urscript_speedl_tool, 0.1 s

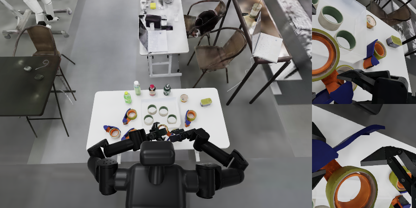R 108 1353 470, -52 83 21, -25 -38 89, 44. L 28 1307 504, 55 64 54, 36 40 -84, 107. Camera 1474, -2 87 49, 100 2 0

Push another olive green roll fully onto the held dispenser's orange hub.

speedl(in_tool([-0.005, 0.021, -0.040, 0.29, 0.07, 0.50]), a=5) # right
rq_move(255) # right
speedl(in_tool([-0.016, -0.026, -0.080, -0.08, -0.03, -0.02]), a=5) # left
rq_move(0) # left
